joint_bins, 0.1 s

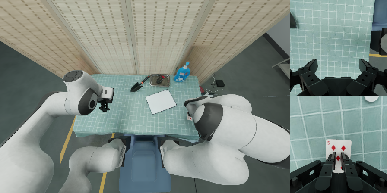R joints 3 16 -32 -155 41 166 -103, 304 -490 22, 1 0 -100, -18 -98 0, 12. L joints -1 -40 1 -153 0 112 45, 332 249 317, -1 -1 -100, -100 0 1, 85. Camera 152 -25 891, 38 2 -92, 2 -100 -1

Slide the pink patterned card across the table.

125 127 128 126 128 129 122 36 128 128 128 128 128 128 128 255
